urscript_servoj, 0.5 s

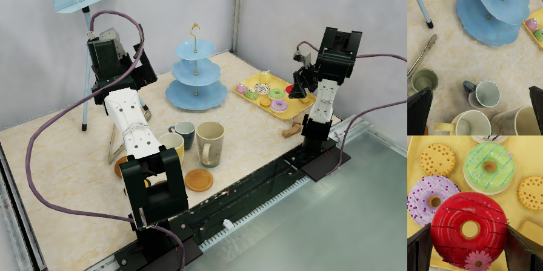R joints -61 73 38 -36 -55 -69, 219 -449 86, 80 23 -55, 29 -96 2, 62. L joints -12 57 63 -25 28 -16, 295 160 320, 73 -62 -29, -50 -77 40, 89. Camera -439 467 797, 61 -44 -66, -59 -81 0
servoj([-1.0586, 1.2655, 0.6584, -0.6311, -0.9607, -1.1987]) # right
rq_move(79) # right
servoj([-0.2039, 0.9888, 1.1012, -0.4445, 0.4801, -0.2767]) # left
rq_move(1) # left

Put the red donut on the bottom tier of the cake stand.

servoj([-0.7299, 1.1289, 0.4622, -0.1459, -0.9095, -0.7033]) # right
rq_move(97) # right
